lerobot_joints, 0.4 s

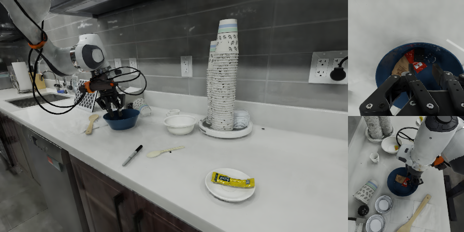R joints -4 20 20 -116 -20 142 2, 614 153 79, 15 -4 -99, -47 87 -11, 38. Camera 136 -576 337, 74 59 -32, 61 -79 -5
{"j1.pos": -4.4, "j2.pos": 19.8, "j3.pos": 20.2, "j4.pos": -116.3, "j5.pos": -20.2, "j6.pos": 142.4, "j7.pos": 1.6, "grip.pos": 43}

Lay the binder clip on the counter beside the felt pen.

{"j1.pos": -3.8, "j2.pos": 23.1, "j3.pos": 19.3, "j4.pos": -114.6, "j5.pos": -21.6, "j6.pos": 144.0, "j7.pos": 2.2, "grip.pos": 42}
